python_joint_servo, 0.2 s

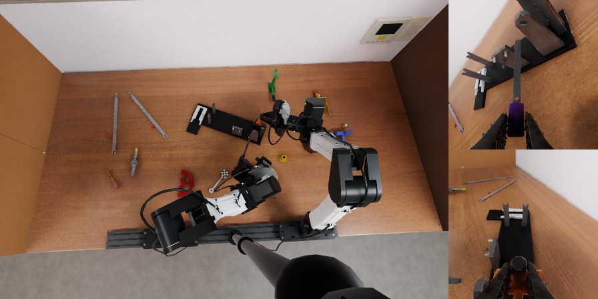R joints -2 107 52 18 -62 -34, 415 -114 149, 41 86 -29, 91 -42 2, 11. L joints -68 104 48 -2 -57 -3, 265 -30 97, 89 5 -46, -32 -66 -68, 12. Camera 29 56 949, 31 -2 -95, -5 -100 0
right.servo_j([-0.037, 1.859, 0.907, 0.318, -1.073, -0.597])
right.gripper.move(0.011)
left.servo_j([-1.186, 1.816, 0.831, -0.026, -0.994, -0.050])
left.gripper.move(0.012)

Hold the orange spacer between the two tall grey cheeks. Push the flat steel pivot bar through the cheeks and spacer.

right.servo_j([-0.037, 1.879, 0.891, 0.314, -1.112, -0.611])
right.gripper.move(0.000)
left.servo_j([-1.215, 1.839, 0.808, 0.043, -1.026, -0.073])
left.gripper.move(0.000)
